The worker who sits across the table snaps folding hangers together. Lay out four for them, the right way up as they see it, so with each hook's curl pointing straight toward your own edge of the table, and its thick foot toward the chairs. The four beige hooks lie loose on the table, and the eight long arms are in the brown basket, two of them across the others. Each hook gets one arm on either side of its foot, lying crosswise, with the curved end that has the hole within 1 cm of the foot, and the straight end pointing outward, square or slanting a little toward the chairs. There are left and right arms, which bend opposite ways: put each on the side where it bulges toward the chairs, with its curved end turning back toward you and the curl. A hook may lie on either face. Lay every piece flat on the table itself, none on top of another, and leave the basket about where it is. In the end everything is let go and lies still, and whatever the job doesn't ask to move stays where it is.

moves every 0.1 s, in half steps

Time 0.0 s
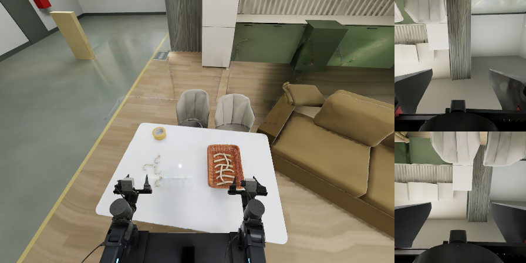C549 R560684339506512599400501506086 L427679338500510599400497500086

L497488520492500500460
L496478542483500502460
L495470563481502501460
L492476574481502503474
L493486577477502502486
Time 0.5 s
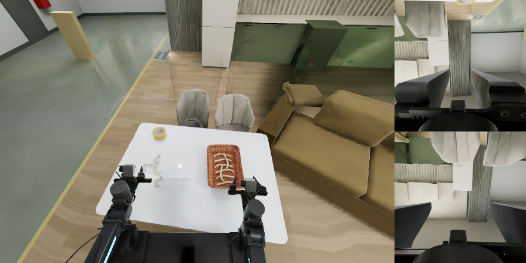C549 R560684339506512599400501506086 L426677350499528596400497500031

L493490579476502504495
L493494579474502504500
L491502576472502503500
L492512572472502503500
L493522570470504503500
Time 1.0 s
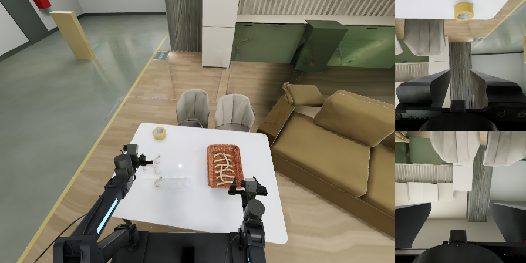C549 R560684339506512599400501506086 L424677369499548588400496502028

L491526568470504503500
L493540560470504503500
L495558552470502503500
L495566546468502502500
L495570538470502503500
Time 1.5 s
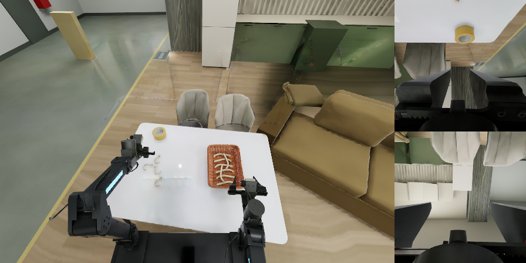C549 R560684339506512599400501506086 L422687383500567575400496504028

L494574532470504505500
L496580526470504505500
L495580521470504503500
L496582517470502503500
L497582514468502502500
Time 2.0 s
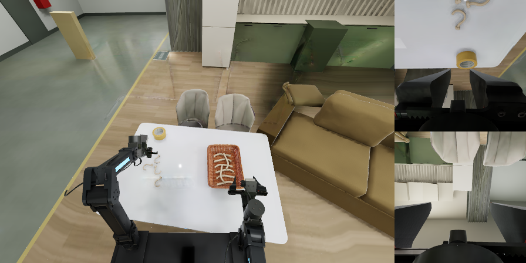C549 R560684339506512599400501506086 L422705389501582558400496507028

L498584510468502502500
L497586505468504502500
L497588503468504502500
L498588501468504502500
L498588500468504502500
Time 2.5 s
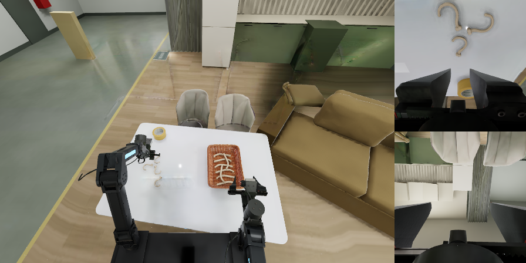C549 R560684339506512599400501506086 L421723392501593537400497509028

L499588498468504502500
L500588494467504502500
L500588492467504502500
L500584490468504502500
L501560488477504500500
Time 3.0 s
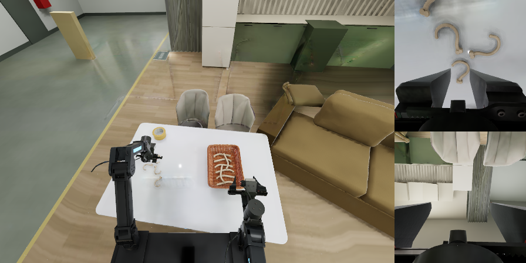C549 R560684339506512599400501506086 L420741392500599517401499511028

L501550488479504501500
L500546490482504500500
L501548488482504500500
L502542484484504500500
L501536488485502500500
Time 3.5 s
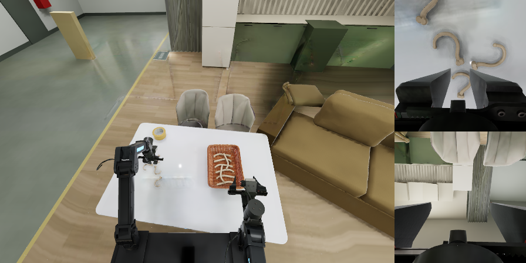C549 R560684339506512599400501506086 L420748393501600507401500513028

L501532488487502501500
L501530486487502501500
L501528486487502501500
L501528488487502501500
L501528486488502499500
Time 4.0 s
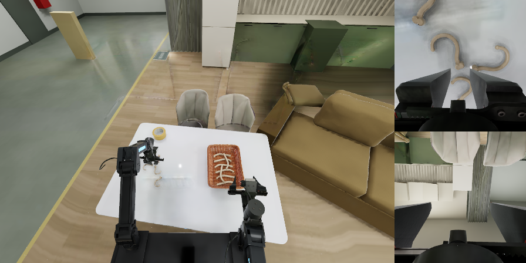C549 R560684339506512599400501506086 L420752393501600503401500513028

L501522486492502500500
L501516486494502500500
L501514488494502500500
L501512488494502500500
L500512490494502500500
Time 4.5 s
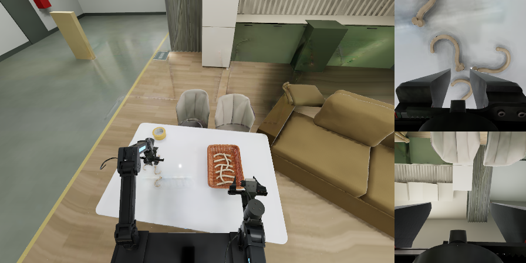C549 R560684339506512599400501506086 L420753393501600501401500513028

L501514488494502500500
L500510490
L501506494
L501504496
L501502496
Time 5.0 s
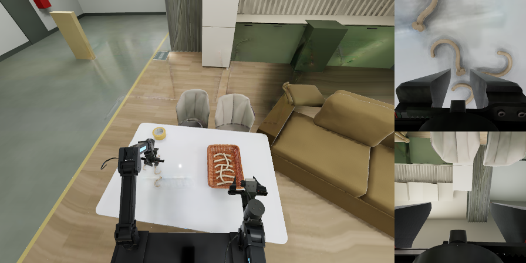C549 R560684339506512599400501506086 L421755391500600499401501514028

hold
hold
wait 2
L500506498
L503512497
L502514499
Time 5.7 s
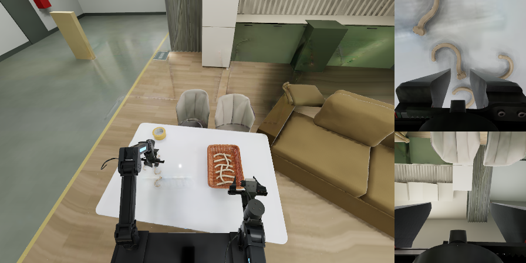C549 R560684339506512599400501506086 L421756390500600498401501514028

L502516499
L502516499
L502514499
L502514500
L500514502
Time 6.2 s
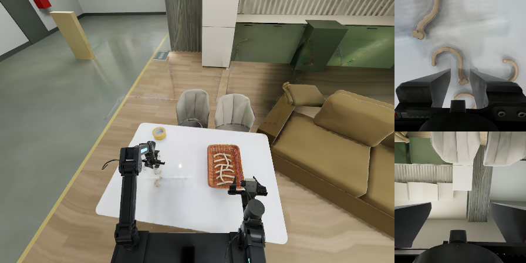C549 R560684339506512599400501506086 L421759389500600498401501514028

L499516504
L500518502
L499516504
L499516506
L499516506
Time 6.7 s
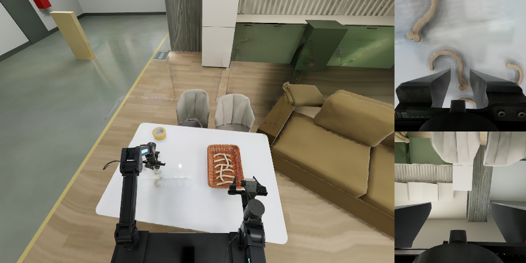C549 R560684339506512599400501506086 L421762389500600497401501514028

L499518504
L500500500500500500500
hold
L500500498
hold
L500500500500500500472
L500500500500500500472
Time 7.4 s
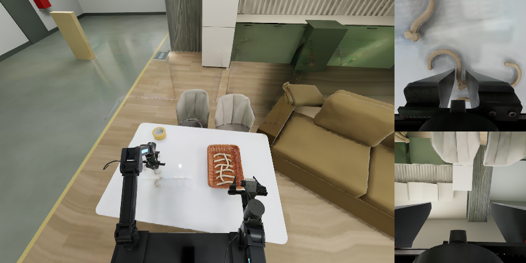C549 R560684339506512599400501506086 L421762389499600498401499514011

L502500500500500498484
L502502500500500498493
L502500500500500498493
L502500499500500498493
L509478498500502498493
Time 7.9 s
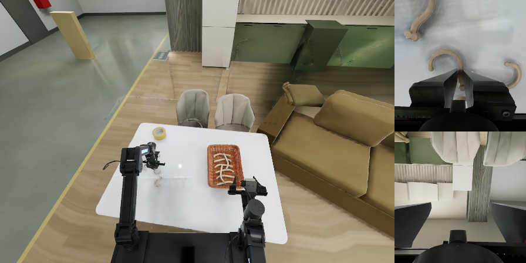C549 R560684339506512599400501506086 L421762389500600498401500515007

L515456498500504498493
L540454496500512500493
L561462495501518502493
L573478487500520502493
L571484487501520502493
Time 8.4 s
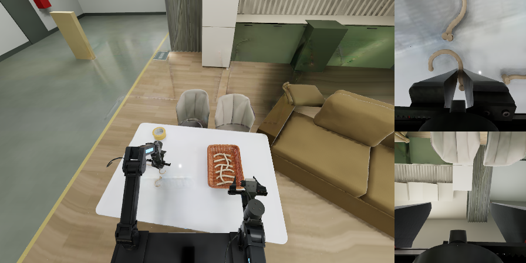C549 R560684339506512599400501506086 L434756386501600497403502526007

L568486490503520503493
L567488494504520501493
L569490495504520501493
L572490493504518501493
L572492493503518503493
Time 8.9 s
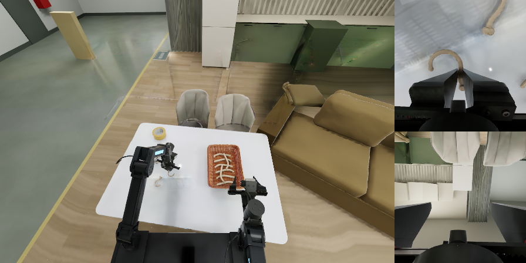C549 R560684339506512599400501506086 L451755382501600496409502541007

L572492493504518501493
L571494495504518501493
L563496495504516501493
L542498498503510503493
L532504498501508502493
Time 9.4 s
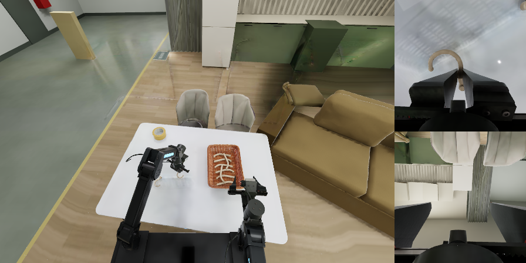C549 R560684339506512599400501506086 L467755380501600498416502554007

L529506499501508502493
L525506500501508502493
L523504498501508502493
L519502499501506502493
L514502501
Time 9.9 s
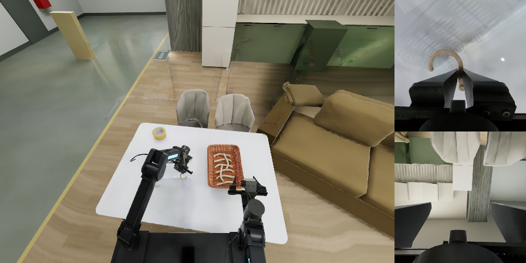C549 R560684339506512599400501506086 L473756379501600498419502558007

L512502501501504502493
L512502501
L512502501501504502493
L510502502
hold
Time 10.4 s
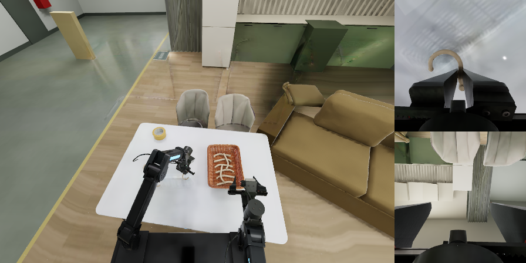C549 R560684339506512599400501506086 L476757379501600498420502560007

hold
L497498503
L497498503
L497498503
hold
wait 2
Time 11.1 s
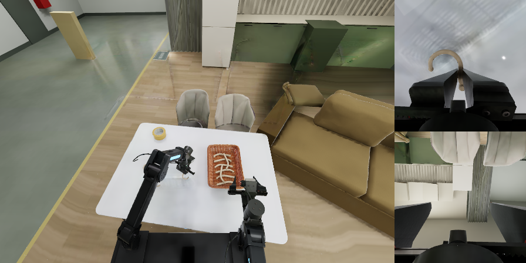C549 R560684339506512599400501506086 L476757379500600498420501561007

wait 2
L500506498500502500493
L500512498
L500516498500504500493
L500518498500506500493
L500518500502506500493
L500518500502506500493
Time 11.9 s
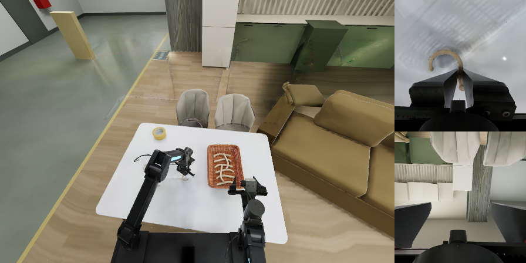C549 R560684339506512599400501506086 L476760378499600498422501562007

L502516500502506499493
L502514499
L502508500
hold
hold
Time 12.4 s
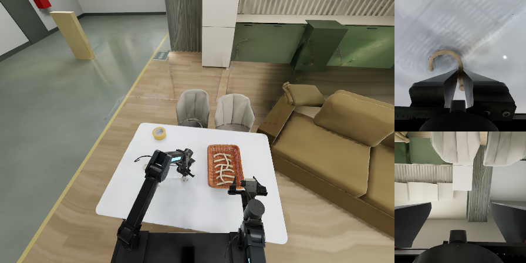C549 R560684339506512599400501506086 L476762378500600498423501563007

hold
L502502500500502500515
L502502500500502500515
L500502500500502500512
hold
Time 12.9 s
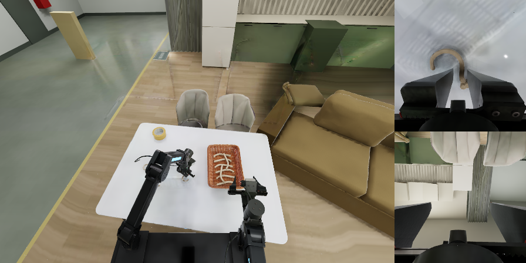C549 R560684339506512599400501506086 L476762378500600498424501564021

hold
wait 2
L493476504
L487452509502500499500
L467446525505502495500
L449454539506504493500
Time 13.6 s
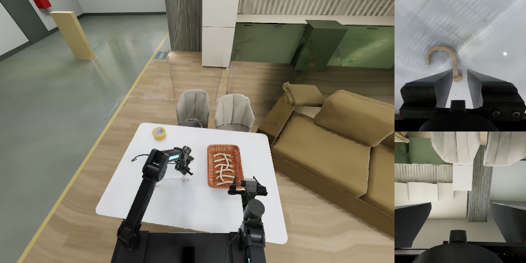C549 R560684339506512599400501506086 L472757381501600501424500565021

L438468540506504493500
L440476541506506491500
L443478546507506489500
L448482545507508489500
L446486544508506492500
